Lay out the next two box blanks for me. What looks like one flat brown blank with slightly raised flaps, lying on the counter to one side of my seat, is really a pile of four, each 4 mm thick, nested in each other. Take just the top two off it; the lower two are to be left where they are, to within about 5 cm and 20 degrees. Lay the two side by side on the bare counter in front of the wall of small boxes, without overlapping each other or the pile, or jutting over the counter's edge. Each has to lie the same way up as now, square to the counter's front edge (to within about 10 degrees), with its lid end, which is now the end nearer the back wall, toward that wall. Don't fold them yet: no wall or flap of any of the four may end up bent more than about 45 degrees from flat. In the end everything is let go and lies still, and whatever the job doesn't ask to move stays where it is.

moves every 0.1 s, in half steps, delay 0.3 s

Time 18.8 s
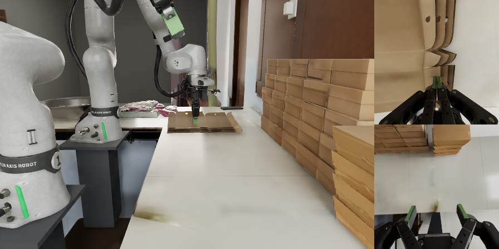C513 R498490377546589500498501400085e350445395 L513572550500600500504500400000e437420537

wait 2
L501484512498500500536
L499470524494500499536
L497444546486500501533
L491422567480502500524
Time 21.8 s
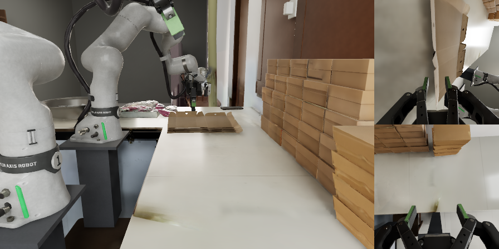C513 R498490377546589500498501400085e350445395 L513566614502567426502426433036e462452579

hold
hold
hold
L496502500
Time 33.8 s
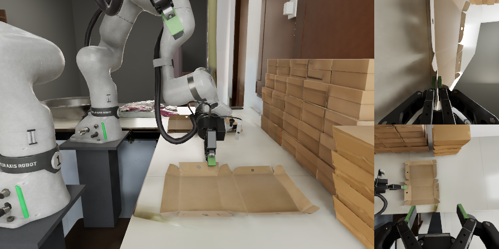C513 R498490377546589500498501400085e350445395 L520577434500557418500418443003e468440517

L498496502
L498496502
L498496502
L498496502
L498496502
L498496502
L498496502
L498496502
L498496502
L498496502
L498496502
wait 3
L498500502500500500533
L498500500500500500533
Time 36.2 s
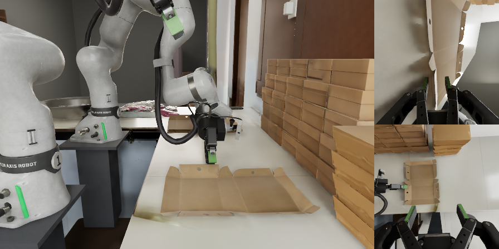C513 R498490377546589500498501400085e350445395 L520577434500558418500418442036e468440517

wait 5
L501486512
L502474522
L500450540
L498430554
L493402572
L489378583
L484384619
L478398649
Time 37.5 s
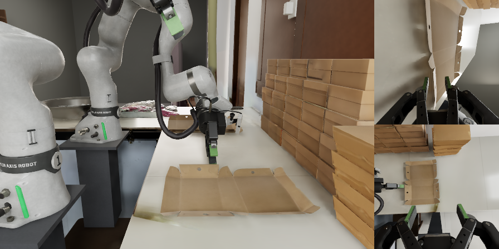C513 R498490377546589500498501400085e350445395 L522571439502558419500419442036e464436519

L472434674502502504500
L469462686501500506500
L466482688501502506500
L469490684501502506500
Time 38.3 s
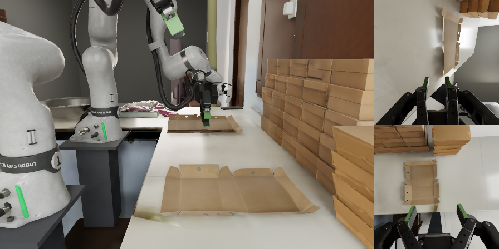C513 R498490377546589500498501400085e350445395 L520554486503561421501421439036e443423533

L487492682500506502500
L491492684502506502500
L495498686502506502500
L494504688502506502500
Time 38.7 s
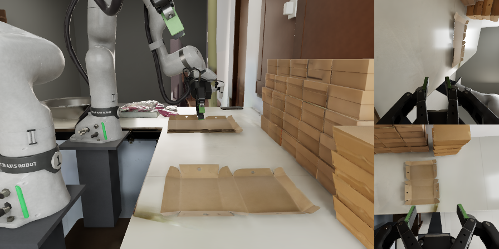C513 R498490377546589500498501400085e350445395 L517554514504562422502422438036e441422540

L494510690500508504500
L494512692500508504500
L494516694499508506500
L494516696501508506500
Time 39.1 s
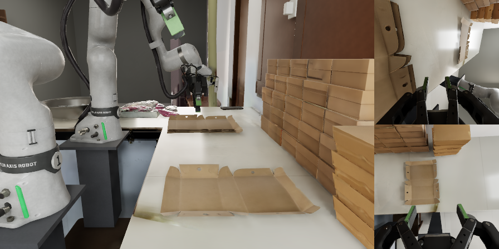C513 R498490377546589500498501400085e350445395 L515552542505564424502423436036e442423547

L493518698501508506500
L491518698501510506500
L490520692499510506500
L491524684499510508500
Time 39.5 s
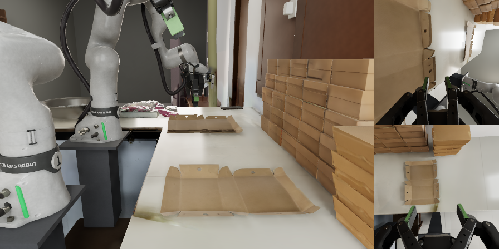C513 R498490377546589500498501400085e350445395 L514551570507566425503425434036e447428556

L490550654499510508500
L491576626499510508500
L492594578499510508500
L491600543497512508500
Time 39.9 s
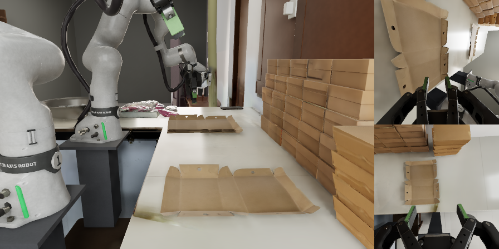C513 R498490377546589500498501400085e350445395 L513551597508567426503426433036e452436567

L494586519497512508500
L497570512497510506500
L499546512500508504500
L499530512500506502500
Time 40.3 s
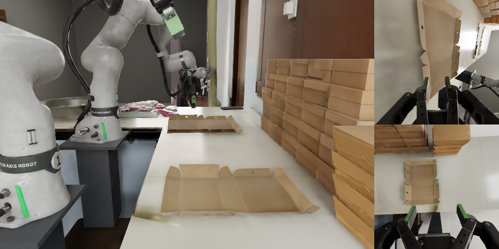C513 R498490377546589500498501400085e350445395 L513562608506567426503426433036e458445576

L499520512
L499516512
L499516512
L497516510
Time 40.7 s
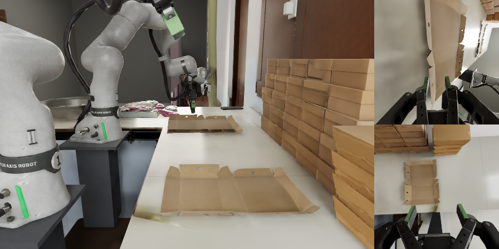C513 R498490377546589500498501400085e350445395 L513567608504566425503425434036e460449578

L497516510
L495512508
L496508504
L496502502
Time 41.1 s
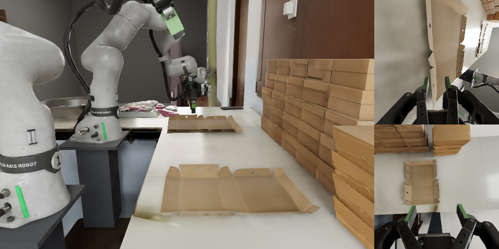C513 R498490377546589500498501400085e350445395 L513568609504567426502426433036e461450578

L496496500
L496494498
L496492496
L496494496
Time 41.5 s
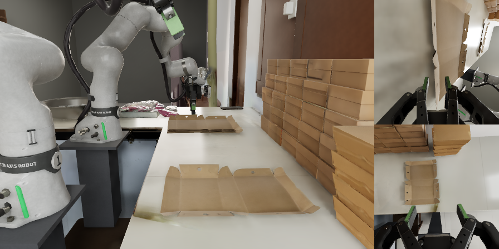C513 R498490377546589500498501400085e350445395 L513570610502567426502426433036e462452579

L498494496
L498494496
L498496498
L500496498
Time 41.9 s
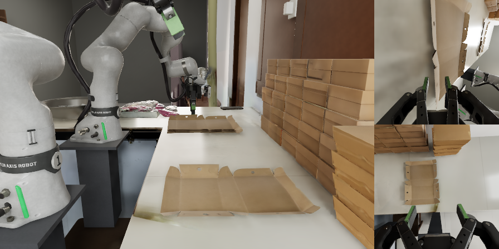C513 R498490377546589500498501400085e350445395 L512570610502567426501426433036e462452579

L500496498
L500496498
hold
hold
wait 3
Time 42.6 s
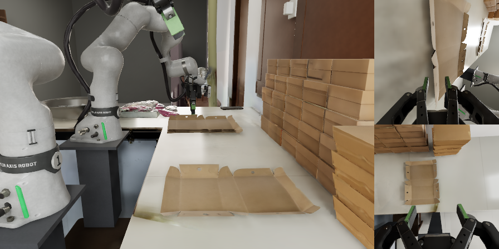C513 R498490377546589500498501400085e350445395 L512569610502567425501425433036e461452579

hold
L499508490
L498514484
L500514484
L502516484
L503518486
L505520488
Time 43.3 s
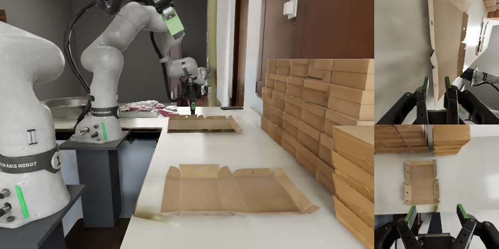C513 R498490377546589500498501400085e350445395 L512570608502566425501425434036e461452579

L505520488506498499500
L505520488506498499500
L507520489506498499500
L507518491506498499500
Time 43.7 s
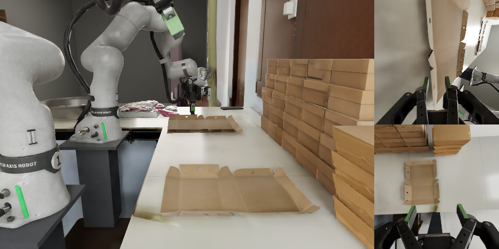C513 R498490377546589500498501400085e350445395 L512571606501565424502424435036e462452579

L509516495506498499500
L508512499506498499500
L508510501506498499500
L510510503506498499500
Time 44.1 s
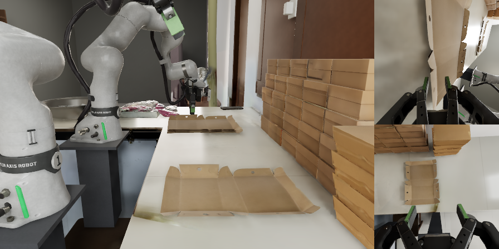C513 R498490377546589500498501400085e350445395 L511573604501565424502424435036e462451579

L510510503506498499500
L508508501
L506506501
hold
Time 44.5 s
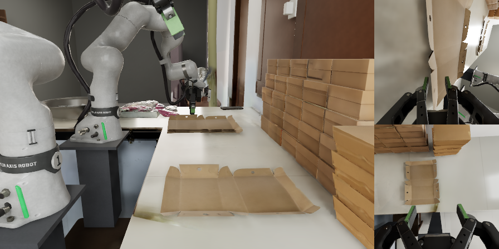C513 R498490377546589500498501400085e350445395 L512573604501566425502425434036e462451578

hold
hold
L498498502500498500464
L500500500500500500464
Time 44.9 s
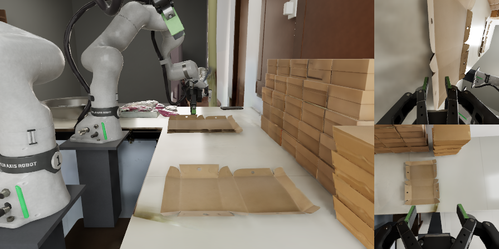C513 R498490377546589500498501400085e350445395 L513574603501567426502426433036e462451578

L500500498500500500468
L500500498500500498477
L500500498500500498486
L500500500500500498495
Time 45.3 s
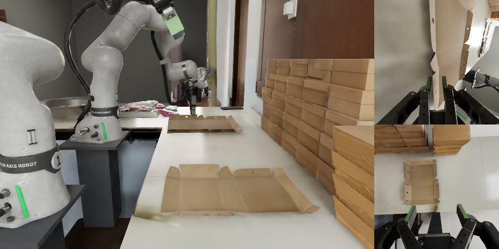C513 R498490377546589500498501400085e350445395 L512574604502567426503426433019e462451577

L500500500500500500495
L500500502500500500495
hold
hold
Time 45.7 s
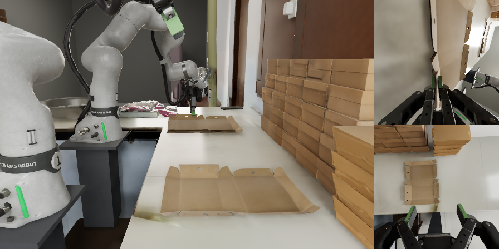C513 R498490377546589500498501400085e350445395 L512574604502567426503426433005e462451577

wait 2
L500486500496502500496
L500474498494502499496
L500450496488500499496
L499428494484500500496
L499402492478500500496
L501384490476500501497
L501376486474498501497
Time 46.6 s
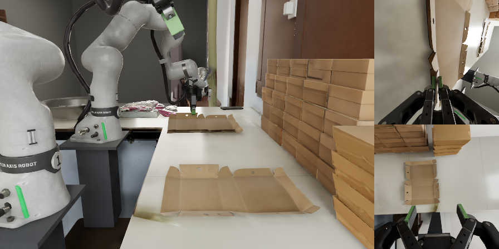C513 R498490377546589500498501400085e350445395 L513573603502567425502425433004e462450577

L502374482474498503497
L502384478476498503497
L502396476477498504497
L502412476481500504497
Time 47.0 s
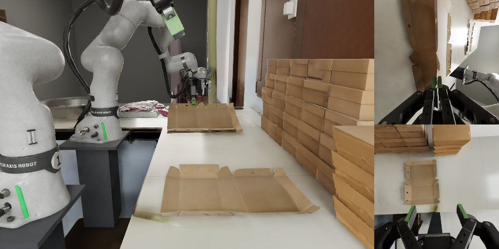C513 R498490377546589500498501400085e350445395 L512559601503559419500419441004e459447576

L502424478483500504497
L501448486487500505497
L501466492492498503497
L500480498492498503497
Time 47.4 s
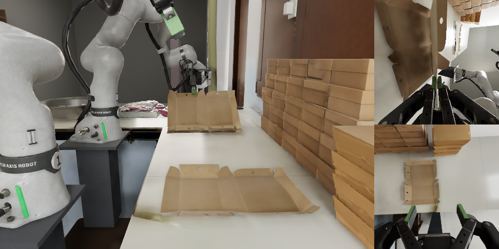C513 R498490377546589500498501400085e350445395 L513544598503552414500414448003e455443575

L500484498493498505497
L498486498493498505497
L498486498493498505497
L500488500494500503497
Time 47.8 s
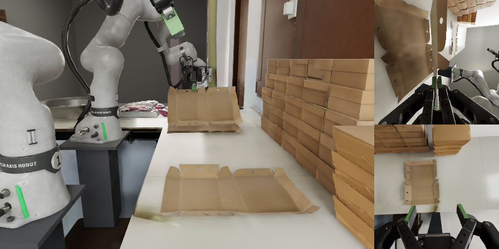C513 R498490377546589500498501400085e350445395 L513539596503550413500413450003e454441574

L500492502
L502496504
L502500504
L502504504
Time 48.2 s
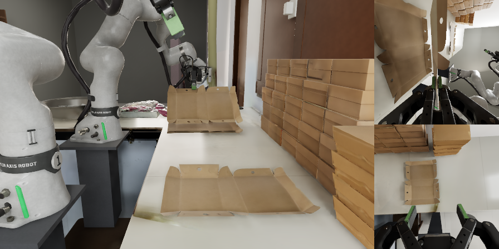C513 R498490377546589500498501400085e350445395 L513537595503547412501412453003e453441575

L500506502
L500508502
L498508502
L498506502
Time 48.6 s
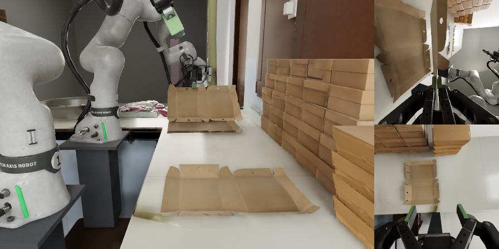C513 R498490377546589500498501400085e350445395 L513536596503547412501412453003e453441575

hold
hold
hold
hold
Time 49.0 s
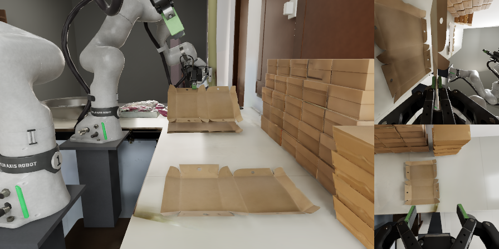C513 R498490377546589500498501400085e350445395 L513537596503546411502411454003e454442576

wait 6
L502500480
L504500460
L508500424
L509500392
L515500359
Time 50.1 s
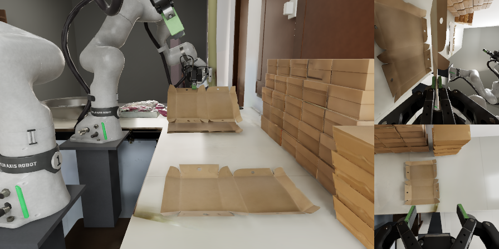C513 R498490377546589500498501400085e350445395 L513537596502546411502411454003e454442575

L517500337504496498497
L517498319504494498497
L516498313506492499497
L512498310506490499497
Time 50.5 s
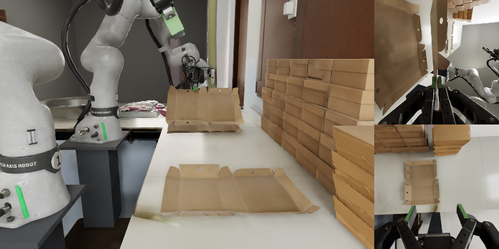C513 R498490377546589500498501400085e350445395 L514538583498545411500411455003e453438570

L510498312506490501497
L507500316506488501497
L507500318506488501497
L509502320506488501497
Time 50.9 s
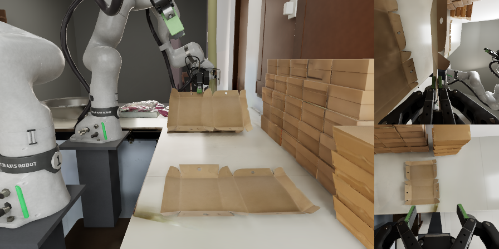C513 R498490377546589500498501400085e350445395 L518538556497545411498411455003e450431559

L509502322506490501497
L507516334506490503497
L506528348506490503497
L501560392508490503497
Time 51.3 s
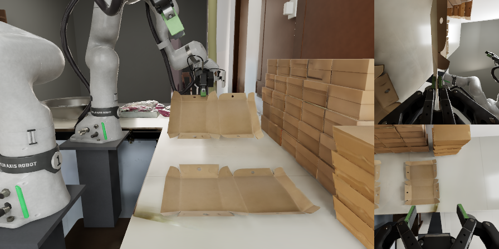C513 R498490377546589500498501400085e350445395 L521538529497545411498411455003e446426549

L499586432510490503497
L499602470510490501497
L503612490508490501497
L504614502508490499497
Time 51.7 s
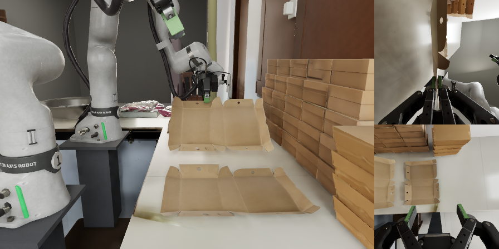C513 R498490377546589500498501400085e350445395 L522542507496546412498411454003e445424543

L505612509510492499497
L507604511512494499497
L511596511512494499497
L513586509512494499497
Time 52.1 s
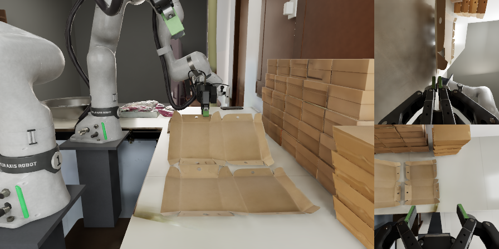C513 R498490377546589500498501400085e350445395 L521556505498550413499413450003e452428543

L513580507512494499497
L512570505510494499497
L510560505510496499497
L510542503508496499497
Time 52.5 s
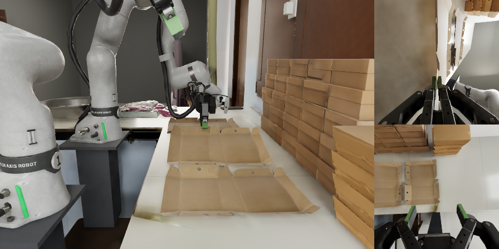C513 R498490377546589500498501400085e350445395 L520568507498553415500415447003e459432545

L510530501506494499497
L508520501506494499497
L508516501506494499497
L506514501506494499497
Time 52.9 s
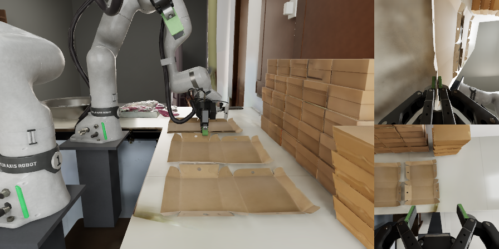C513 R498490377546589500498501400085e350445395 L521575508498555417500417445003e463435546

L506514501506494499497
L502512498
L498508498
L496504500
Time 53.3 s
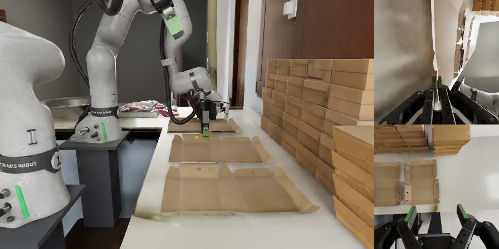C513 R498490377546589500498501400085e350445395 L522575508499556417500417444003e464436546

L494502501
L496500502
L496498502
L498496502
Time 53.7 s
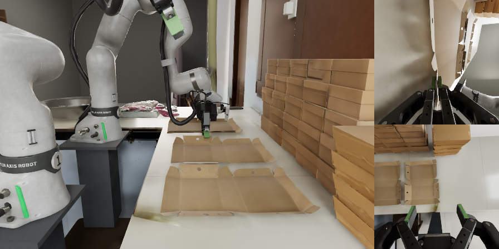C513 R498490377546589500498501400085e350445395 L522577507500558418500418442003e464436545

L500496502
L500496502
L500496502
L500496502
L500496502
L500496502
L500496502
L500496502
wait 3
L498500500498500500533
L498500500498500500533
L498500500498500500530
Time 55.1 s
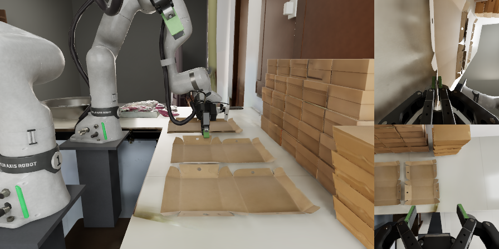C513 R498490377546589500498501400085e350445395 L522577508501558418500418442003e464436545

L500498498498500500521
L500498498498500500512
hold
hold
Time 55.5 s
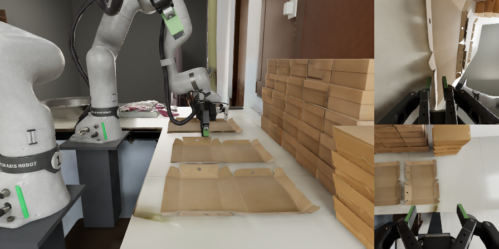C513 R498490377546589500498501400085e350445395 L522577508501558418500418442024e464436545

hold
hold
hold
hold
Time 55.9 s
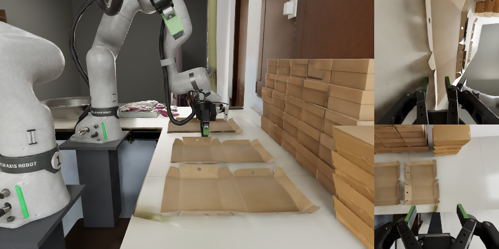C513 R498490377546589500498501400085e350445395 L522577508500558418500418442036e464436545

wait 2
L501490510
L502478520
L501460532
L500446540504502500500
L496426542512502503500
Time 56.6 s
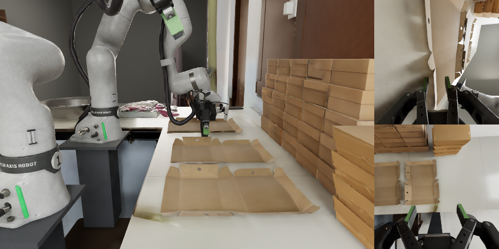C513 R498490377546589500498501400085e350445395 L522576508501557418500418443036e463435546

L492408539517502506500
L489388533523502506500
L485374529528502505500
L483374524530500505500
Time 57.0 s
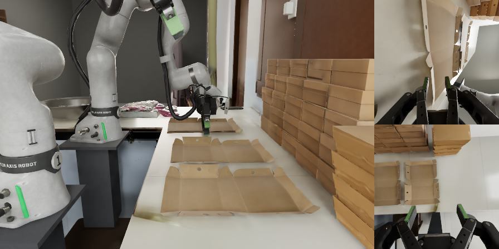C513 R498490377546589500498501400085e350445395 L523569513502558418499418442036e458432546

L482378520530500505500
L480394516528500505500
L482410514526500505500
L485430512522500504500
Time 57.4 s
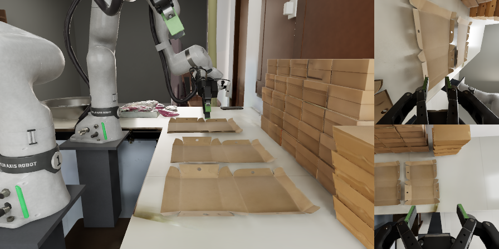C513 R498490377546589500498501400085e350445395 L524552518501566425499425434036e444424541

L487446511518500504500
L489468507514498505500
L492486503510498505500
L492498501508500505500
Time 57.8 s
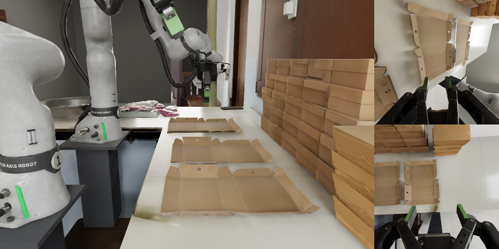C513 R498490377546589500498501400085e350445395 L523538520501573432499432427036e430419537

L494504501508500505500
L496504502508500505500
L498502502506500505500
L500500500506500505500
